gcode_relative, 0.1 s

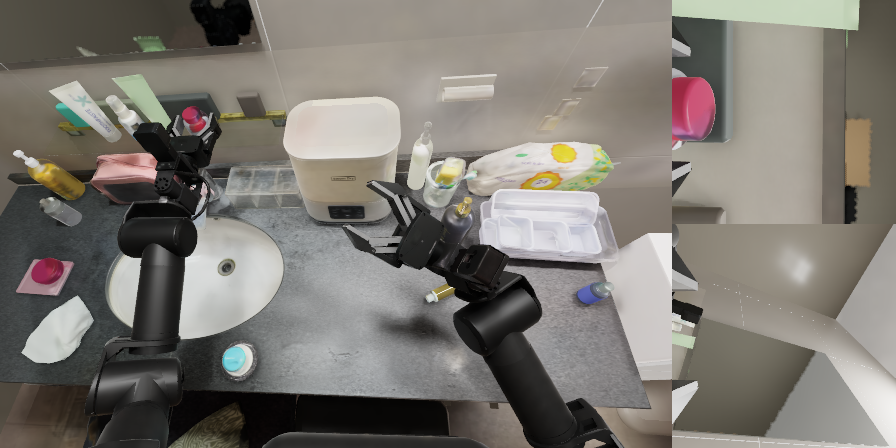R 390 18 392, 32 82 48, 84 -48 26, 67. L 688 407 287, 100 4 2, 4 -100 1, 75. Camera 153 3 792, 46 11 -88, 6 -99 -10

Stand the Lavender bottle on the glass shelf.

T1 G91 G1 X0.0 Y0.0 Z0.0 A0.0 B0.0 C0.0 S67.3
T2 G91 G1 X-1.0 Y0.1 Z-0.1 A0.0 B0.0 C0.0 S76.5
